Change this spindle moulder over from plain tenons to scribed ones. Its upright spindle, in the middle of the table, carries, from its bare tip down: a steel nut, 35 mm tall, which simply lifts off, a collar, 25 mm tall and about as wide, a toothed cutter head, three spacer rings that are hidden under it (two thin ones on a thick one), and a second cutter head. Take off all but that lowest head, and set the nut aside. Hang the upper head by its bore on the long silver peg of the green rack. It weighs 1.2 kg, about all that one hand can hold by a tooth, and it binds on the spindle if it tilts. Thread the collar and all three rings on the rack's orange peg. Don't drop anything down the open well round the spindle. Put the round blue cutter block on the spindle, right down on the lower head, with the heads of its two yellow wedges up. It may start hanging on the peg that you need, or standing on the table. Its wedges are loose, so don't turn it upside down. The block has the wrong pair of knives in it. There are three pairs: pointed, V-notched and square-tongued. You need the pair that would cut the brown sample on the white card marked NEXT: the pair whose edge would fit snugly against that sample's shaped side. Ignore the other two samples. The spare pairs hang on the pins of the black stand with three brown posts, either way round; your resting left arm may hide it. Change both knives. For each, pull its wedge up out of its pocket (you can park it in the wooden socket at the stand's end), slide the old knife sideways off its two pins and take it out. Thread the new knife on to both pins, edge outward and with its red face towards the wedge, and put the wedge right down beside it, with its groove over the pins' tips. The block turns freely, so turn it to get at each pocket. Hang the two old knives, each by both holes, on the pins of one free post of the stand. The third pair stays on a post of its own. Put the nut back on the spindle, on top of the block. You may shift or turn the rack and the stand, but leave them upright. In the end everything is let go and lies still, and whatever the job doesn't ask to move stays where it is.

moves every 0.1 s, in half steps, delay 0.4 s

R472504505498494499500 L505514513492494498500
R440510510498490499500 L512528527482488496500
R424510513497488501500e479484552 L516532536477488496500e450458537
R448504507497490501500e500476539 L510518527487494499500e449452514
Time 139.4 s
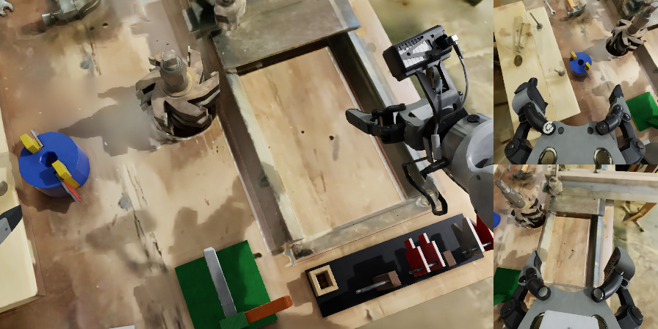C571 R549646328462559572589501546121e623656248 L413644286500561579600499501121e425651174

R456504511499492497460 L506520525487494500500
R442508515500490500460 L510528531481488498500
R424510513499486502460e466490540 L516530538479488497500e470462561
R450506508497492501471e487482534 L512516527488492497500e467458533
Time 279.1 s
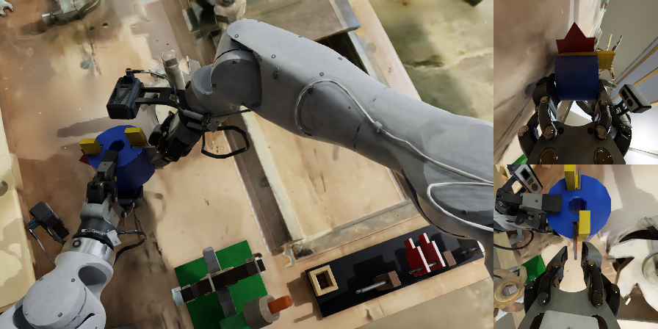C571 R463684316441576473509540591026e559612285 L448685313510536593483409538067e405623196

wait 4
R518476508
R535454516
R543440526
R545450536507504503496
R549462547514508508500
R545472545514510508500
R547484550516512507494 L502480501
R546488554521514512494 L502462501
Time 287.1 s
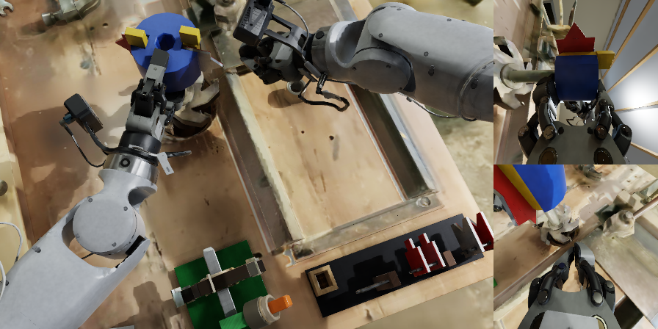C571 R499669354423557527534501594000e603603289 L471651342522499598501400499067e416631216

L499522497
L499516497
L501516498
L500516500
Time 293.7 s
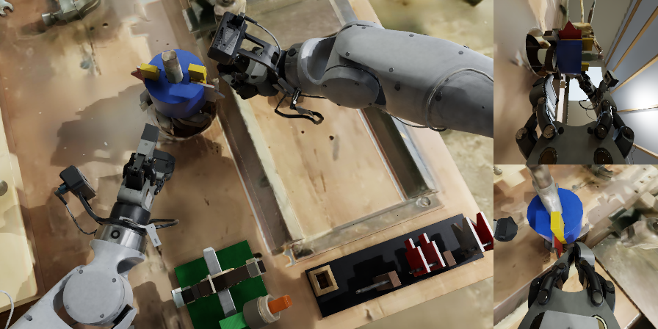C571 R489675349422557526532500595000e597606290 L466671321523507597502400506076e411634199

R465496456500506500500
R467498465 L506496505493500515495
R467498467499500502500 L511492509489500530495
R508492493499498502500 L518472513492502532492
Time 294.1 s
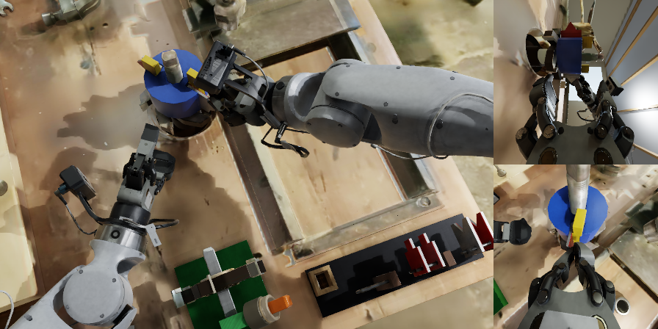C571 R486676340424557531538500593000e599606290 L466671321523507597502400506076e411634199

R543486511500492500500 L517474512491500529495
R550486525500494500500 L514480508494500519500
R545486540501496503514 L514480508496502518494
R544484549504494506509 L514486508494502523495
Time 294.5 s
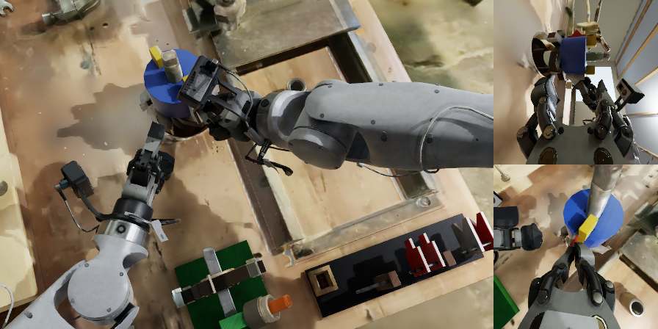C571 R481675333425557533541500591000e597606290 L467671322521517596516402513071e410632200

R551484563504496506506 L516480509494502523500
R551484563504496506507 L517480510493502521495
R549482566506496507507 L517482510493502521495e508500521
R548484568506496507505 L517482510494502522500e510502522
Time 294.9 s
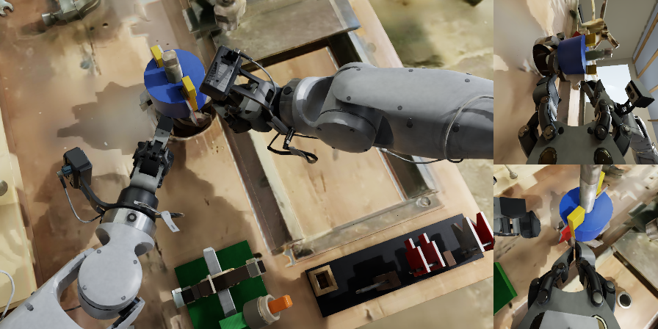C571 R488673337422556528535501594006e603604289 L468670323516527595532407520065e410630204

R531492543 L518478513493502525494
R514500517 L520478514490502533495
L524472515490502533492
L525474513490502533494
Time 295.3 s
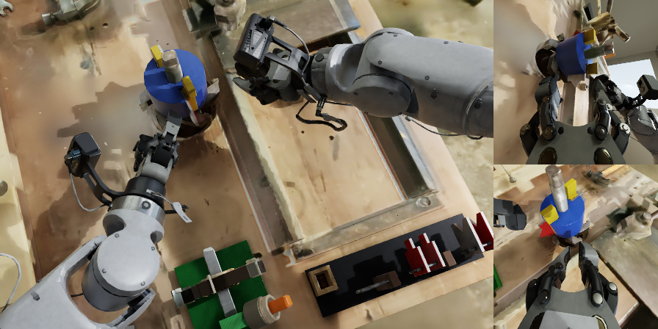C571 R497669349418551526530501595015e607604288 L470668324511536593547416527059e411628208

L522476514489502534492
L521478516489502534495
L521478516490502533492
L521478516488502532494
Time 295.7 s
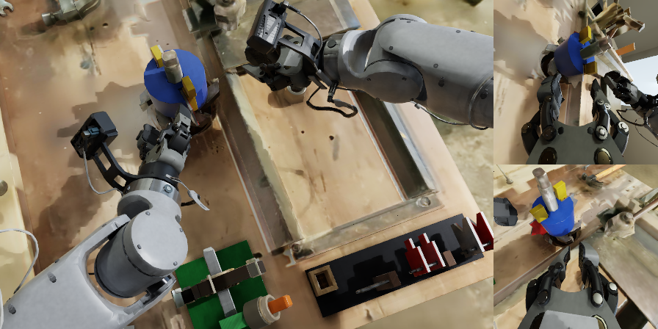C571 R500668352417550526530500595015e607604288 L473666326502546589565432534051e414626216

L519476517488502536492e539360593
L512468521491502540495e558350586
L506476516497502525500
L507478514497502521494
